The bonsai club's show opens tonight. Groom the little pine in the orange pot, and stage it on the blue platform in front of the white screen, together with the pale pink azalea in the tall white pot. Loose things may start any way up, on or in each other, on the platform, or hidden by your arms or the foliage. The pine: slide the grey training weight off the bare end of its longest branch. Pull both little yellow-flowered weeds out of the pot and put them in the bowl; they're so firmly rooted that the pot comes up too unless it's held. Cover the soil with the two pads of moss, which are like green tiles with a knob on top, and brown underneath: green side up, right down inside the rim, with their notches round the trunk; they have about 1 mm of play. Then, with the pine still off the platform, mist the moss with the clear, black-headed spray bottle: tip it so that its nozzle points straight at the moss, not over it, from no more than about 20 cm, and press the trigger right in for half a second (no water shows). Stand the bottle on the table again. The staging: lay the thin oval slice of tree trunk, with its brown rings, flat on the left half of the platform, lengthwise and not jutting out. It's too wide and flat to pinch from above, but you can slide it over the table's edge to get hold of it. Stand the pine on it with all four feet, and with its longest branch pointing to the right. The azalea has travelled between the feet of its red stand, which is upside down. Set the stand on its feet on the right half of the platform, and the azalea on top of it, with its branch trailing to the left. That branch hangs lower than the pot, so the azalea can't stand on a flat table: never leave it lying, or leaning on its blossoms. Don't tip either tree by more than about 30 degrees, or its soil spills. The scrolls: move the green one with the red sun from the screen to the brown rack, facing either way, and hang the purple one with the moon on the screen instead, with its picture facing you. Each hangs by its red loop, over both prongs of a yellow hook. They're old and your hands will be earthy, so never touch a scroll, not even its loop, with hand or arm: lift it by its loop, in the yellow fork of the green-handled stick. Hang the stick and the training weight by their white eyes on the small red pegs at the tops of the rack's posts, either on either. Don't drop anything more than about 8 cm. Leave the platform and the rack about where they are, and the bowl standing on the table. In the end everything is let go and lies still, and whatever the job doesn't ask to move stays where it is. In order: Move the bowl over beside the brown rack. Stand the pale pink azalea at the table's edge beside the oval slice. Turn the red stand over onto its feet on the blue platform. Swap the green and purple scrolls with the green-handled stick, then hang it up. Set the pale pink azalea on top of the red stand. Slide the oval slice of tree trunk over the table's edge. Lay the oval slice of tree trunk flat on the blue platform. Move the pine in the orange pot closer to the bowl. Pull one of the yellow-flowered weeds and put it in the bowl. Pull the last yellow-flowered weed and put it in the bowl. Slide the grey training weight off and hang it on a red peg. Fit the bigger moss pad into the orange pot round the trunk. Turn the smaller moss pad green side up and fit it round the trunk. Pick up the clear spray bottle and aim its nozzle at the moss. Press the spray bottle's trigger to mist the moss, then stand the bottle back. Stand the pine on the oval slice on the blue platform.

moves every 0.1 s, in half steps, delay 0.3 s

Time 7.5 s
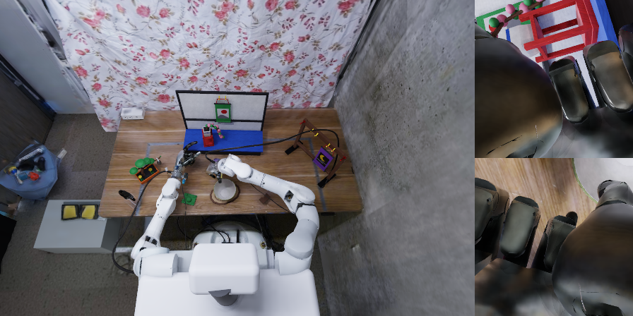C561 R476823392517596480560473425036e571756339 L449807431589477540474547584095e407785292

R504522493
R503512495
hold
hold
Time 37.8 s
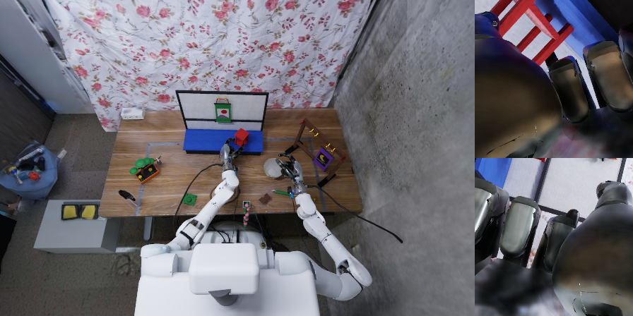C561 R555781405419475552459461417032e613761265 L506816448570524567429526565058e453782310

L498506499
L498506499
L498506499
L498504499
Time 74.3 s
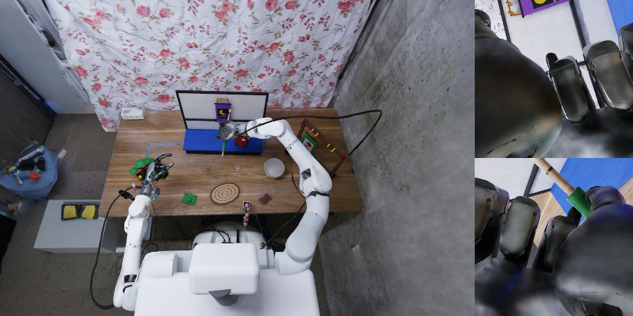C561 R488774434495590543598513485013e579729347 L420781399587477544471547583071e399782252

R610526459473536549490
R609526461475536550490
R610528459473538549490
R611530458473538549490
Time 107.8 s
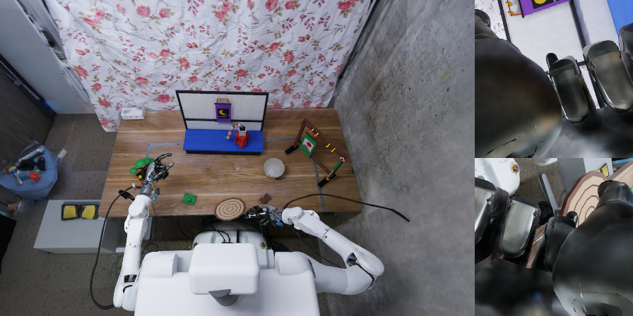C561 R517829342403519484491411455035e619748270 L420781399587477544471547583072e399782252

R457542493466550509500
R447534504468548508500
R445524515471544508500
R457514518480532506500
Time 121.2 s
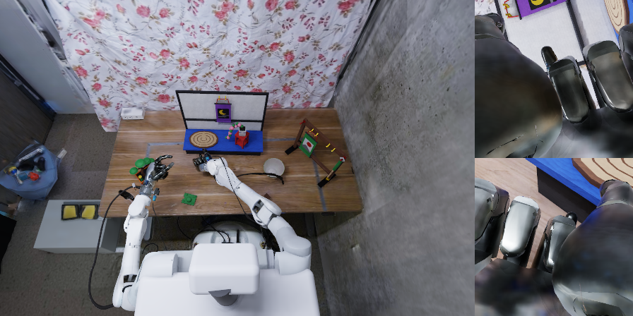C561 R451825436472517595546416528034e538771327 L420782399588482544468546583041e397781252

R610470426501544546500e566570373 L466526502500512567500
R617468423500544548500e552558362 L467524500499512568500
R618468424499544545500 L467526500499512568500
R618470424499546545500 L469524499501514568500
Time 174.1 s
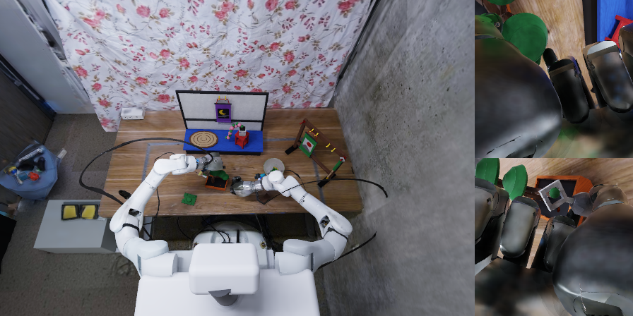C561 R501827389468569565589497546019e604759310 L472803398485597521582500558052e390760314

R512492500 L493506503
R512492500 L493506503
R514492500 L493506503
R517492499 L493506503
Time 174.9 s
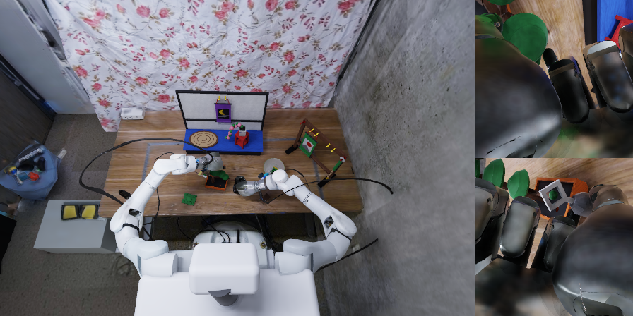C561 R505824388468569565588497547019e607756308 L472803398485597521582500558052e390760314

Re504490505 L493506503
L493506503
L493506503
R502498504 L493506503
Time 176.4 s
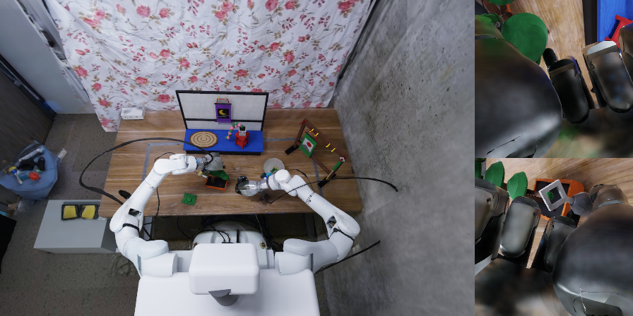C561 R508823389470568566589496545019e609753307 L471803398484597521581501558055e390760314

R558482554524552485490 L474452507488478464500
R558476561526556486490 L460472507481470452500
R559470567524558489490 L443490506474464448500
R556466568523558494490 L443494503473464447500
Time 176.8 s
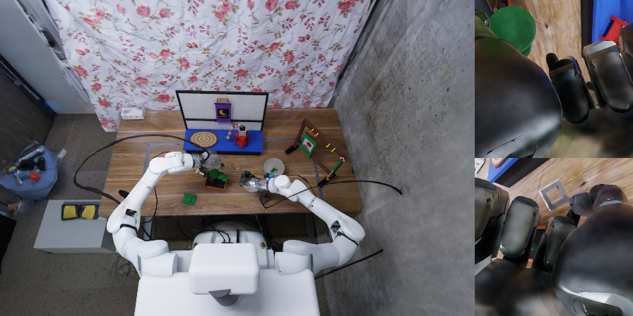C561 R518821400497560580597483517019e612752303 L470795396493599515578496563072e387758312

R561460571522560495490 L443496503474466448500
R567460570521562497490 L444496502474466448500
R573454571521562501490 L446494503473464447500
R577448572520562506490 L445496505473464447500
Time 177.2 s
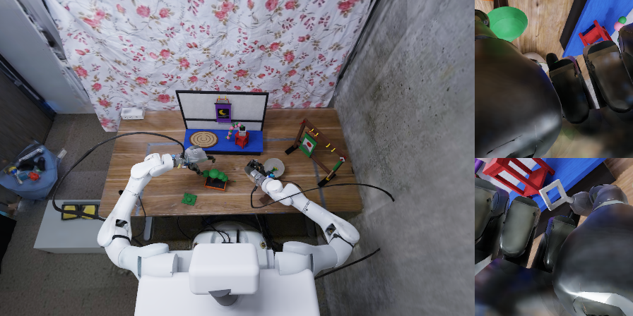C561 R533814415538543582592476469019e607759303 L461791397528596500558483580072e381760300

R583434571518564512490 L446496503474466448500
R583426566518564516490 L447496501474466448500
R587420564517562521490 L448494502474464445500
R592420564518562524490 L448496502474464445500
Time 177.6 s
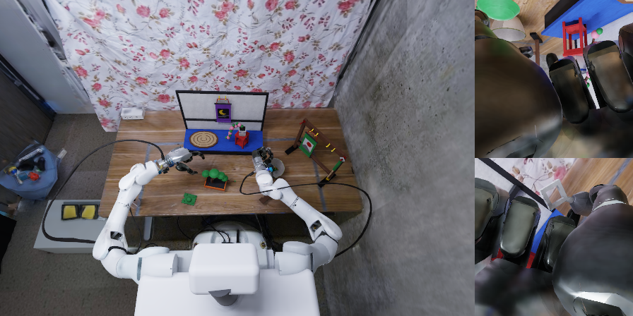C561 R550805429572533562568485429019e595769309 L451788397563577494530483594072e379763289

R591424562518558528490 L450496501474466445500
R587430557516552530490 L450494501474466445500
R568448542512538525490 L451492502473464447500
R550464530509526520490 L452490500474466448500
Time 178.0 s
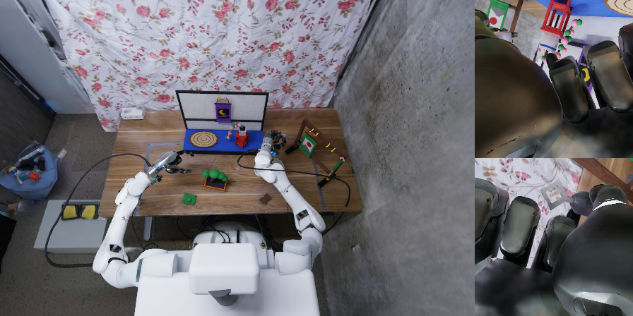C561 R566792440587537533536500407019e582772318 L442786398586551499505493600072e380767278

R522484514503512509490 L453490498476466446500
R507494504 L451490499474464445500
L455490499476468449500e518510443
Re481512497 L458488499478470453500e517506452
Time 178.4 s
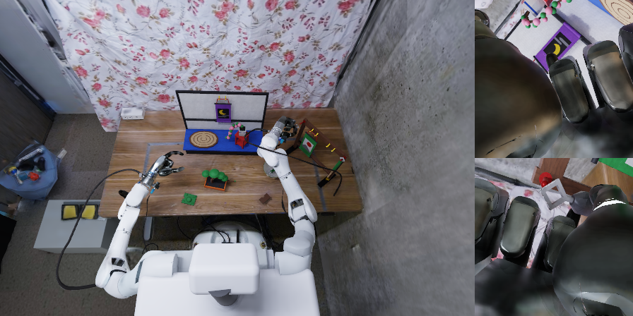C561 R581781449585551512506513401019e574768328 L431784398598512517481517597072e384772265

Re479512496 L467490500484478466500
R497506498 L478492497489484476500
L484492502494490487500
L492492502499496494500
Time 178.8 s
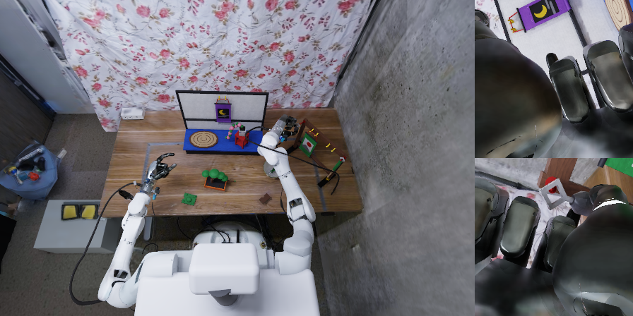C561 R581780449585551511505513401019e572768329 L423782399591483538472542586072e388775255

L493492503
L493492503
L493492503
L493492503
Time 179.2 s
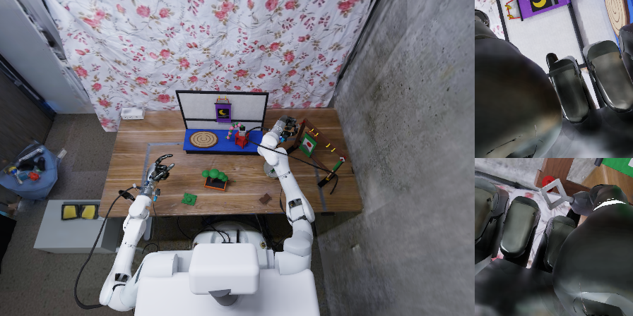C561 R581780449585551511505513401019e572768329 L421782398587477543471547583072e389775252

L495494504
L496496502
L499496502
hold
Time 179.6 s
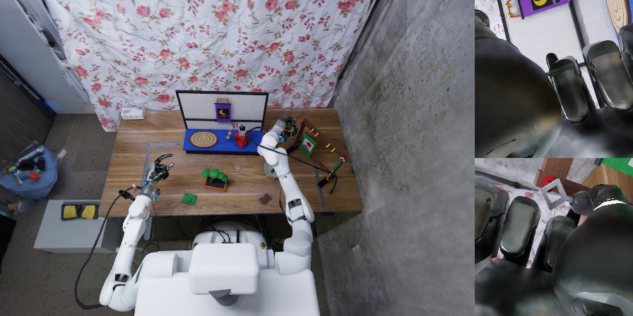C561 R581780449585551511505513401019e571769328 L421781398587477543471547583072e389775252

hold
hold
R507500504
R511500509502498497490
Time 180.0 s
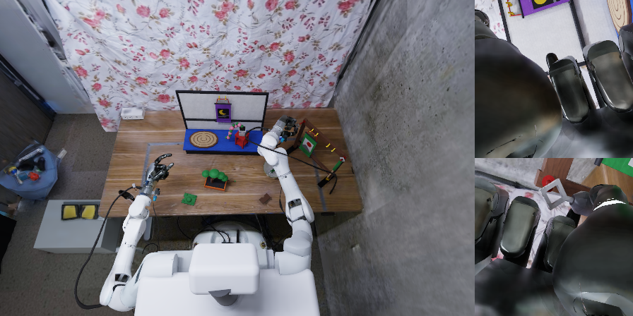C561 R581780449585551511505513401019e571769328 L421781398587477544471547583072e389775252

R515500510
R516500508
R516502508
R517498511e494500501
R517496511e492500502
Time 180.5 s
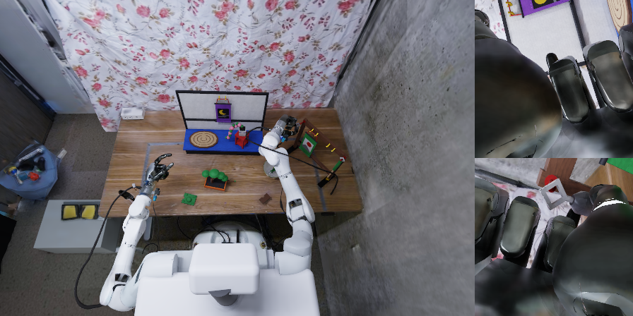C561 R582780451586550513506514401019e572768328 L421781399587477544471547583072e389775252

R515500510
R515504510
R515504510
R515504510
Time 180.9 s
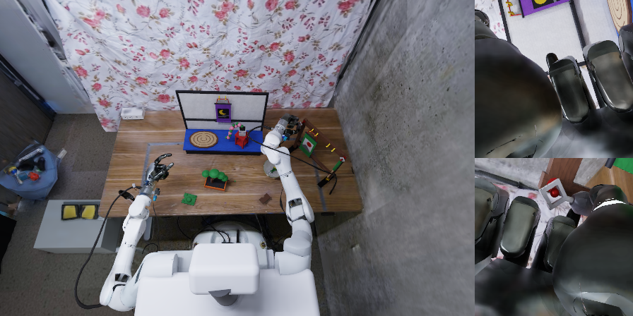C561 R585781453586550513506514401019e571768329 L421781399587477544471547583072e389775252

R516504508
R511502505
R506500502
hold
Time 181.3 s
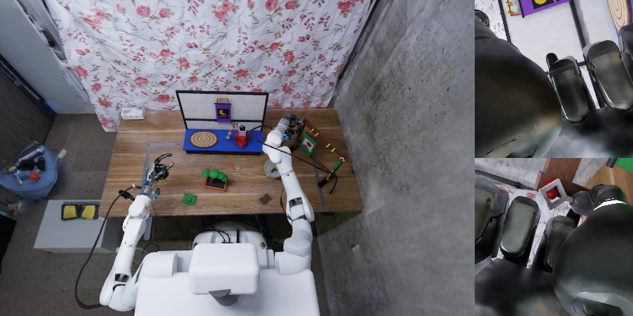C561 R587782454586550513506514401019e571768329 L421781399587477544471547583072e389775252

hold
hold
hold
hold
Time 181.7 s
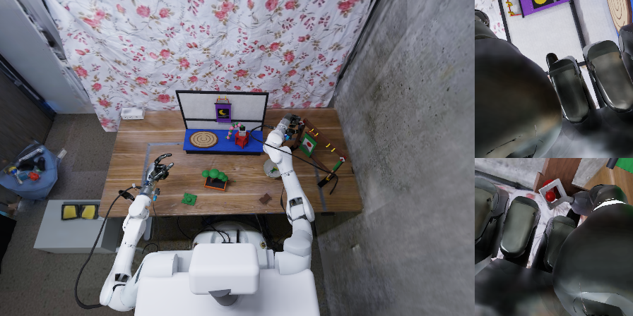C561 R588782455586550512506514401019e571767329 L421781399587477544471547583072e389775252

hold
R499500502500500500516
R499500502500500500516
R500500500500500500509
hold
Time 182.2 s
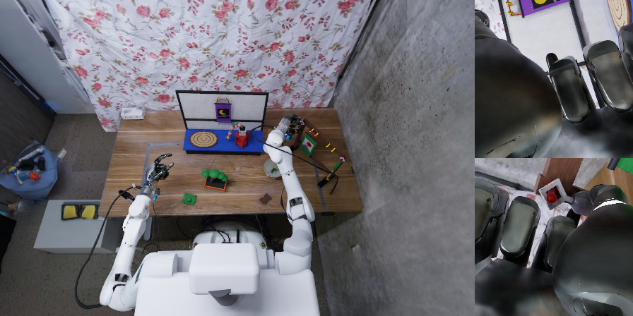C561 R588782455586550512506514401019e572767330 L421781399587477544471547583072e389775252

hold
hold
hold
hold
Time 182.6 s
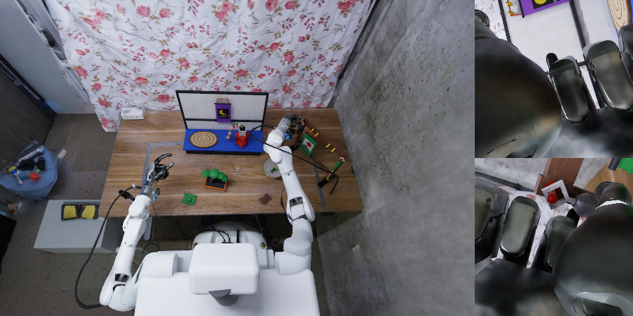C561 R588782455586550512506514401029e572767330 L421781399587477544471547583072e389775252

R476486496
R452474493
R434464495
R435462494
R461474498
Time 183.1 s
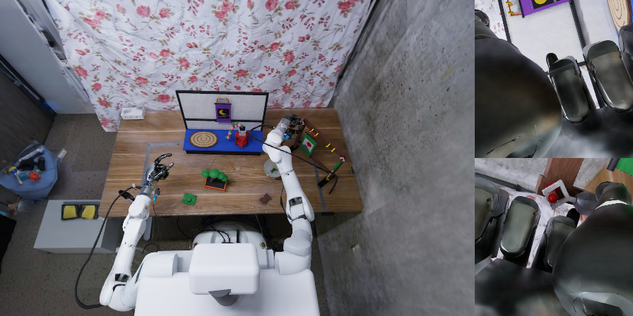C561 R588782454586550511505513401029e571767330 L421781399587477544471547583072e389775252

R484488502
hold
hold
hold
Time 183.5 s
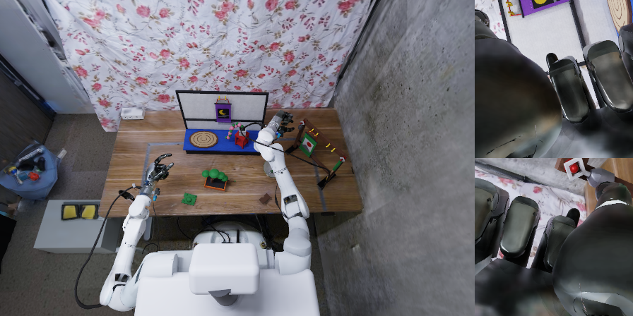C561 R576775453586550512506514401029e566766332 L421781399587477544471547583072e389775252

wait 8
R480496490505494503516
R460492481507486507516
R426492459513476513507
R404488442516468515500
R384492425518464516500
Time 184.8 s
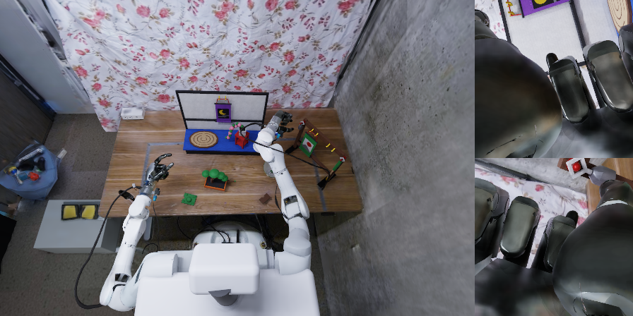C561 R573774452584551516509516402040e567768330 L421781399587477544471547583072e389775252

R384496415518462516500
R382504409516462513500
R385508406514462511500
R381516404512462510500
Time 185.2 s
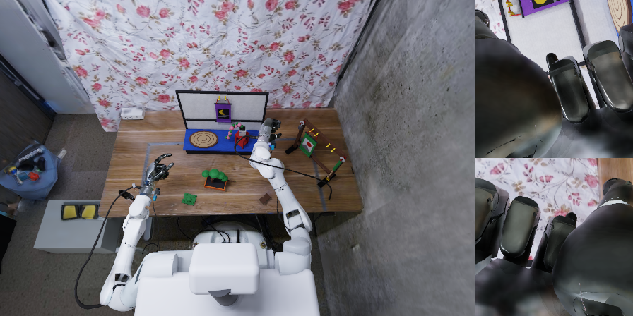C561 R553771441572556540528529409043e571777318 L421781399587477544471547583072e389775252

R384522403512464508500
R381532404509466504500
R380538405508466503500
R379546407507464500500
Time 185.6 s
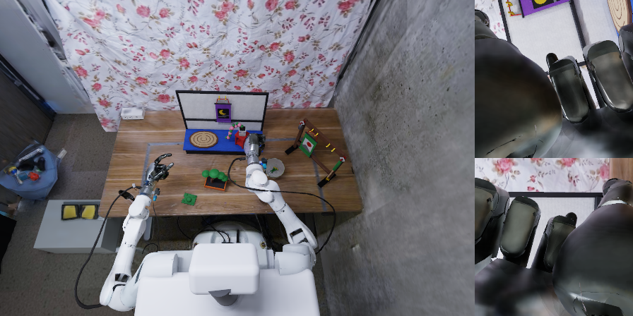C561 R530772423554556563548541423043e576785301 L421781399587477544471547583072e389775252

R382552409507466497500
R383560412503468495500
R382564414502468494500
R384572418502470489500
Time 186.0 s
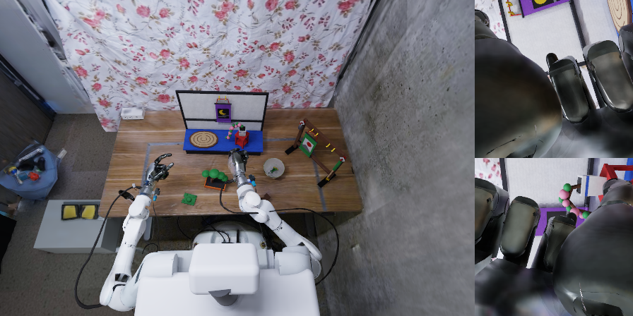C561 R506778406536551578564547440043e579788288 L421781399587477544471547583072e389775252

R388578420503470488500
R388584423502470487500
R392588425501472484500
R394590429500474481500
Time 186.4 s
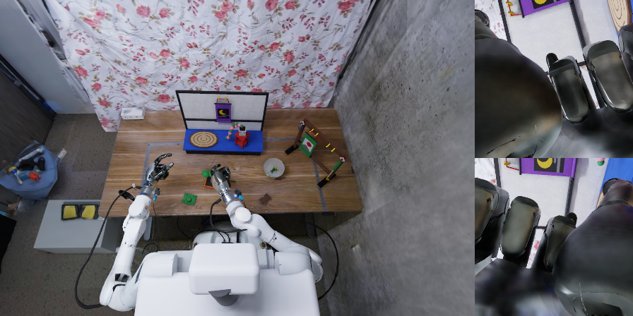C561 R486787392524546585577545454043e579789282 L421781399587477544471547583072e389775252

R397592431500474478500
R400598433501476477500
R404602435500476474500
R411602439500478471500e449506531
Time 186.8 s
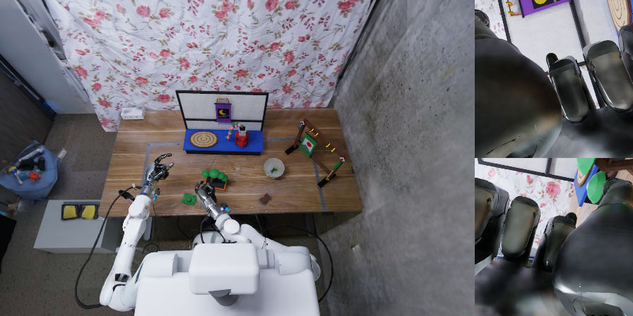C561 R462807376510543590590535473043e573791281 L421781399587477544471547583072e389775252

R419594445501480472500e447502537
R440570461503486478500
R457552470501490484500
R481526485500496493500
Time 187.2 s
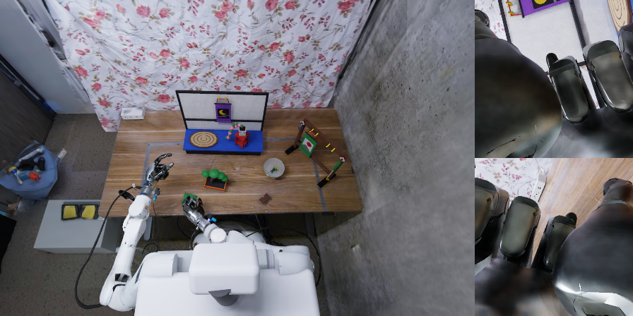C561 R446824365505542591597519486043e565793285 L421781399587477544471547583072e389775252

R494508494e498498511
Re502498511
hold
hold
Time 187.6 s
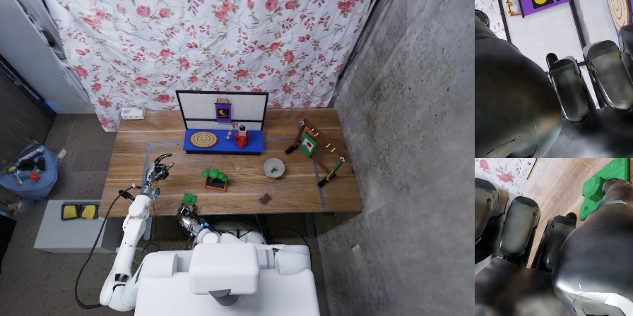C561 R437835359503541591599508493043e558793288 L421781399587477544471547583072e389775252

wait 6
R499504516
R498506532
R499508545
R500506548
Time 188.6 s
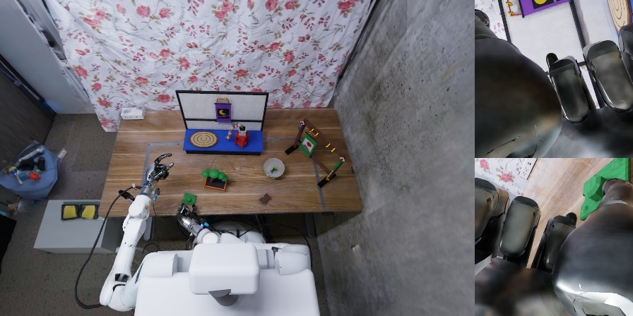C561 R437836359503541591599508493043e558793289 L421781399587477544471547583072e389775252

R500510533e493492529
R500512522e495494523
R496508509
R499504502
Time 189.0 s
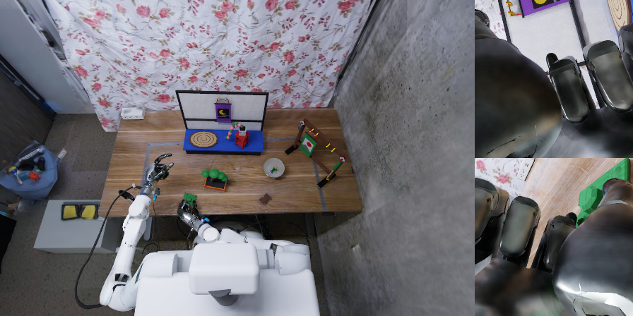C561 R437838366503541591599508493043e556792292 L421781399587477544471547583072e389775252

hold
hold
R498500499501500498464
R498500499501500498464
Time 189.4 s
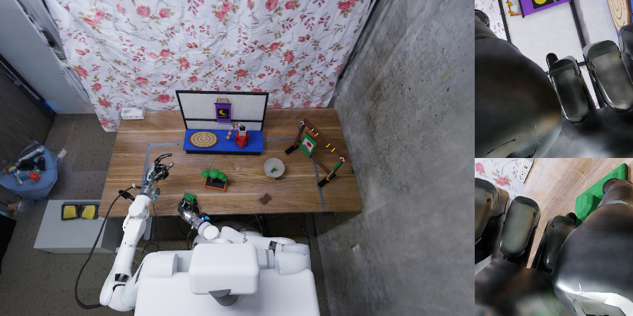C561 R437839368503540591599508493043e556792295 L421781399587477544471547583072e389775252

R500502500501500498488
R500502500500500500489
R500502500500500500489
hold
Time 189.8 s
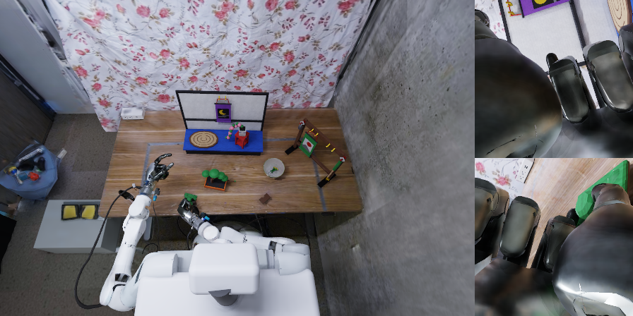C561 R437839368503540592599508493024e556792295 L421781399587477544471547583072e389775252

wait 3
R500482500
R502462501
R532446516502498501490
R561438535502496501490
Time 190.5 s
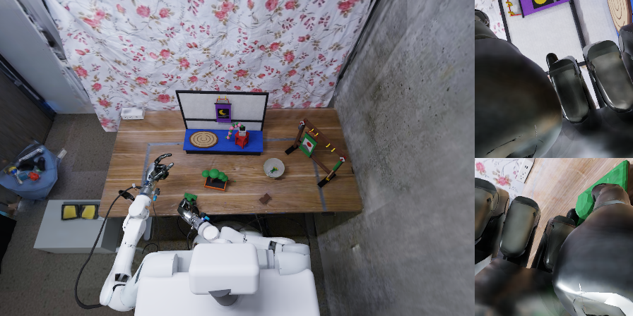C561 R437839368503540592599507493024e557792295 L421781399587477544471547583072e389775252

R598450537504496498490
R613452528506496499490
R623466509507496497490
R624470500508496495490
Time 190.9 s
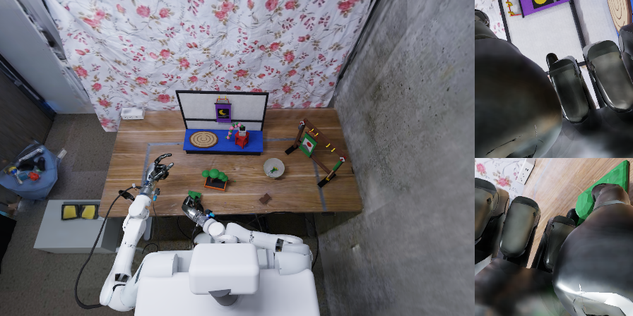C561 R443833370502541591600506495024e564790297 L421781399587477544471547583072e389775252

R608478503507496493490e599442495
R591482514507498493490e577444500
R565482533509498494490
R545488544508498495490
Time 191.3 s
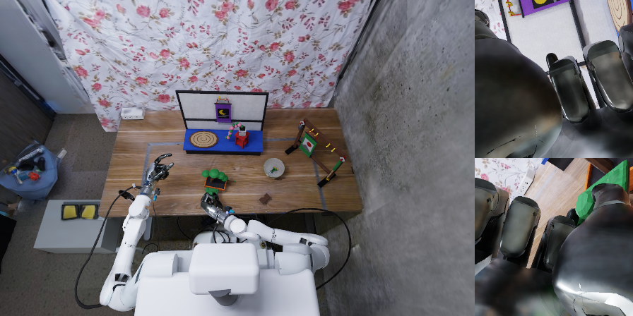C561 R467827373501537593600503498024e587782296 L421781399587477544471547583072e389775252

R520490558508498495490
R506496568509498494490
R489496562509500494490
R481496552509500494490
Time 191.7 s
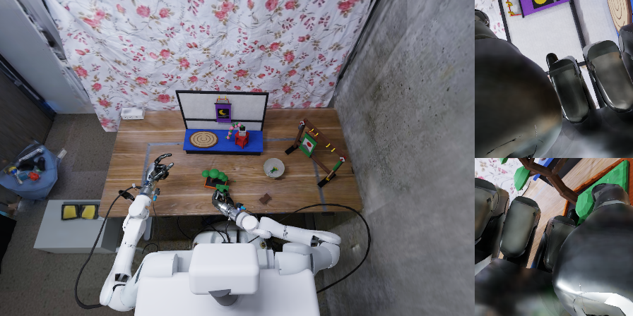C561 R482826379501533594600497500024e598774298 L421781399587477544471547583072e389775252

R483492527
R492492509
R494494501
R494494501
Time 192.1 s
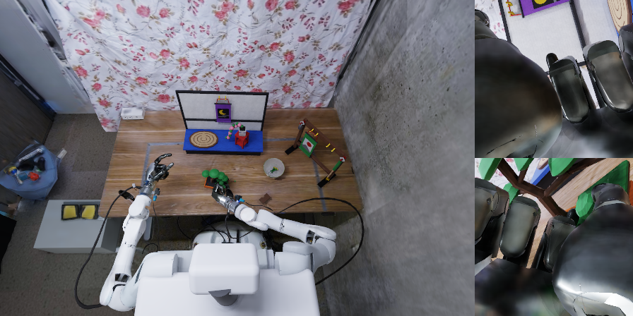C561 R481827389502529596600492500024e594774302 L421781399587477544471547583073e389775252

R496494502
R497494501
R497496501
R497496501
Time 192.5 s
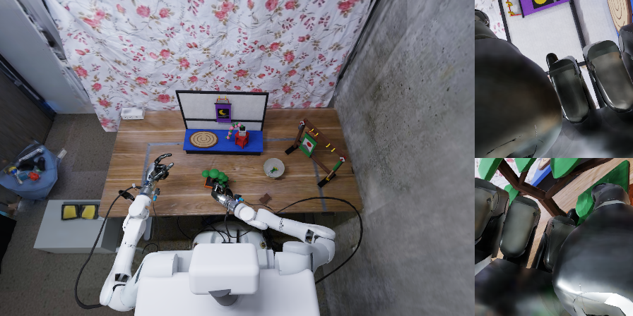C561 R481827390502528596600492500024e594775303 L421781399587477544471547583073e389775252

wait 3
R492502502
R483508504
R487514501
R496518499
R498516496
R498514492
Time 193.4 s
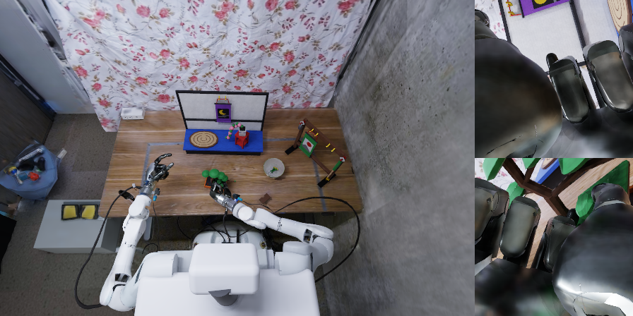C561 R478827390501528596600492501024e592776304 L421781399587477544471547583073e389775252

R499512490493502500490
R500510493487504501490
R498506499483504504490
R499504502481502504490
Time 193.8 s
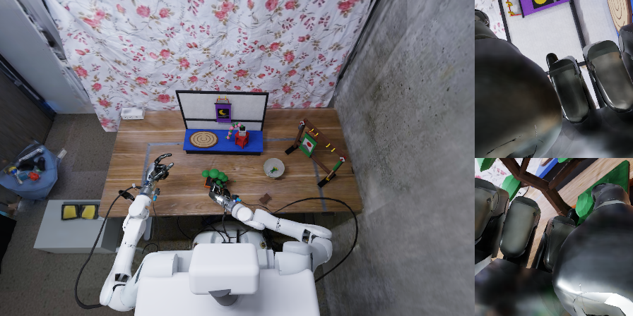C561 R477829390502528596600492500024e591776304 L421781399587477544471547583073e389775252

R497504505486502503490
R494502506492502502490
R494506506
R496508509499500502490
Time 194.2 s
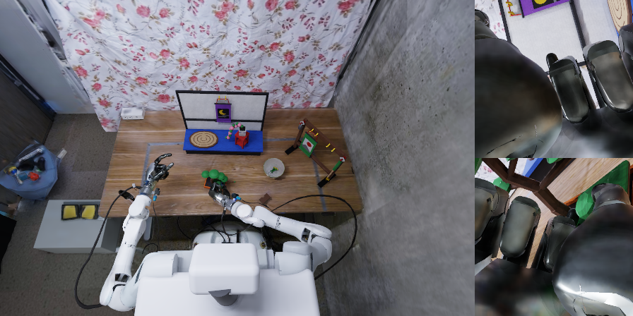C561 R477830390503539592600495499024e590776305 L421781399587477544471547583073e389775252

R500510507501500510490
R505512503502500516490
R509518497502502518490
R512520496502502518490
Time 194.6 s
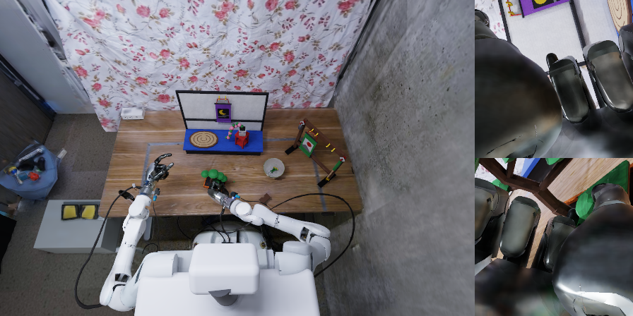C561 R475830391502541591600498499024e589777305 L421781399587477544471547583073e389775252

R510518495499500509490
R510514499
R506508502
R504508501
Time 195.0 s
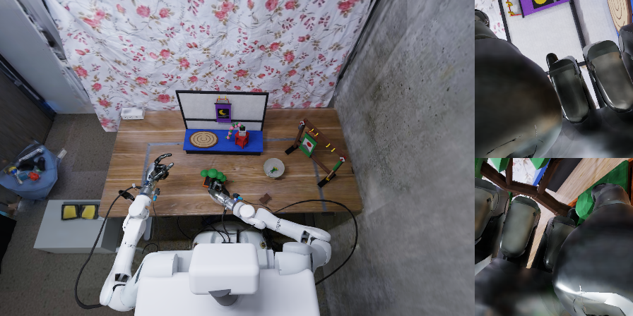C561 R475831391497539592599510499024e589778301 L421781399587477544471547583073e389775252

R504506501
R506506499
R504506501
R504506501
R503504499
R503504499
R503504499
R503504499
R503504499
R503504499
R503504499
R501504498
R501504498
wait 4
R503494499501500498490
R503484499502500497490
R503480499508498488490
R500478500512498482490
